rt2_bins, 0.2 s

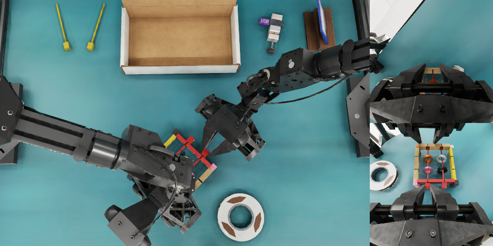R -72 -47 44, -53 54 -65, 72 70 0, 11. L -183 62 49, -24 24 -94, 71 71 0, 36. Camera -166 4 766, 21 0 -98, -2 -100 0

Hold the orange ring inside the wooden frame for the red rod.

0 128 128 128 128 128 128 255 128 128 128 128 128 128 113
